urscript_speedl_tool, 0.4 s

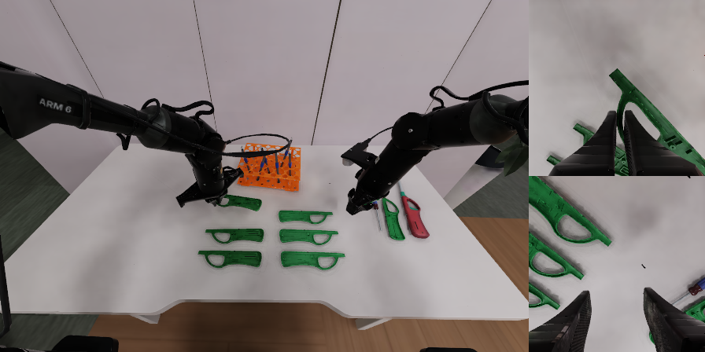R 235 388 294, -9 99 9, 75 1 66, 46. L -129 410 321, -9 98 17, 81 -2 58, 5. Camera 479, 0 70 71, 100 -1 0

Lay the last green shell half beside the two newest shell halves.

speedl(in_tool([0.000, 0.000, 0.000, 0.00, 0.00, 0.00]), a=5) # right
rq_move(136) # right
speedl(in_tool([-0.037, -0.002, 0.087, 0.05, 0.01, -0.22]), a=5) # left
rq_move(255) # left
